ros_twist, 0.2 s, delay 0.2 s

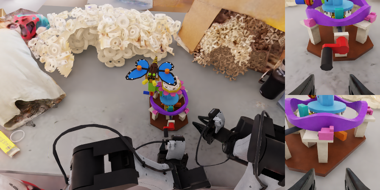R 377 -188 55, 60 77 -23, 80 -60 5, 36. L 259 -70 67, 94 14 -31, 13 -99 -5, 42. Camera -66 -12 752, 62 8 -78, 13 -99 0

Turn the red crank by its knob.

right_twist: {linear: {x: 0.002, y: 0.003, z: -0.001}, angular: {x: -0.01, y: 0.00, z: 0.02}}
right_gripper: {position: 0.036}
left_twist: {linear: {x: -0.028, y: -0.005, z: 0.009}, angular: {x: 0.02, y: -0.02, z: 0.00}}
left_gripper: {position: 0.042}
